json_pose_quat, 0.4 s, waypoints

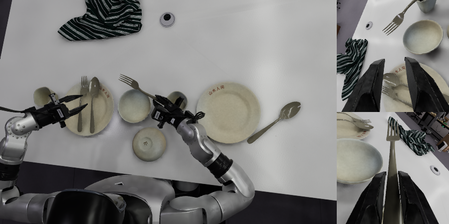R 301 -24 105, 62 71 -34, 77 -48 41, 14. L 277 178 187, 51 -61 -60, -85 -27 -45, 23. Camera 145 -202 850, 15 18 -97, 4 -98 -18
{"right": {"position": [0.301, -0.024, 0.105], "rotation": [0.114, -0.652, -0.495, -0.563], "gripper": 0.014}, "left": {"position": [0.277, 0.178, 0.187], "rotation": [0.060, 0.662, -0.602, 0.442], "gripper": 0.023}}

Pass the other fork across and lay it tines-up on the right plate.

{"right": {"position": [0.291, -0.130, 0.094], "rotation": [0.062, -0.782, -0.256, -0.565], "gripper": 0.000}, "left": {"position": [0.277, 0.180, 0.190], "rotation": [0.066, 0.664, -0.598, 0.444], "gripper": 0.024}}
